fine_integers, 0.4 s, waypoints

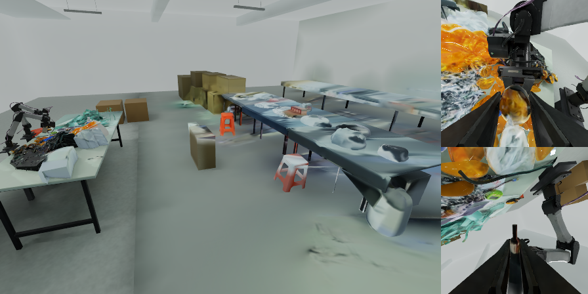R 311 39 175, -39 85 -35, -91 -29 30, 14. L 326 50 231, 33 -89 -31, -87 -42 26, 43. Camera 1726 -3287 1052, 27 88 -39, 95 -30 0
31062,3873,17465,-16758,15233,14447,1383,32604,4970,23146,18286,-9264,10928,4260

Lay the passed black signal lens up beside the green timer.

31220,4019,17897,-16555,15076,14553,3940,32135,4893,22319,18441,-9121,10383,0
